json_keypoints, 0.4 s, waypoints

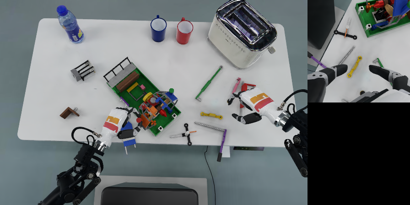R 411 -273 224, -3 55 -84, 90 38 22, 33, tips -8 104 205, -9 160 209, -16 119 145, -37 123 145, -55 128 144. L 370 48 171, 17 -86 -48, 97 5 25, 17, tips -16 125 183, -11 171 183, 1 134 131, 21 141 129, 39 150 128. Camera 182 -12 1023, 29 1 -96, 4 -100 0
{"right": {"points": [414.5, -339.0, 324.3, 387.6, -283.3, 218.2, 435.0, -263.2, 229.8], "thumb": [-7.6, 104.1, 204.7], "index": [-8.9, 160.0, 208.8], "middle": [-16.1, 119.1, 145.0], "ring": [-36.5, 123.4, 144.8], "little": [-55.0, 128.1, 144.2]}, "left": {"points": [349.6, 151.3, 228.4, 387.6, 48.8, 175.5, 351.9, 46.9, 166.3], "thumb": [-16.3, 124.9, 183.4], "index": [-10.6, 170.6, 182.8], "middle": [1.1, 134.2, 130.9], "ring": [20.6, 141.0, 129.4], "little": [38.6, 150.0, 128.4]}}

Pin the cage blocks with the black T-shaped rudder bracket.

{"right": {"points": [414.5, -338.8, 324.4, 385.9, -283.7, 217.8, 436.7, -262.2, 230.3], "thumb": [-7.6, 104.3, 204.7], "index": [-8.9, 159.2, 208.5], "middle": [-16.1, 119.1, 144.8]}, "left": {"points": [356.0, 145.0, 234.3, 383.9, 43.7, 175.5, 364.4, 42.9, 171.1], "thumb": [-16.3, 124.7, 183.4]}}
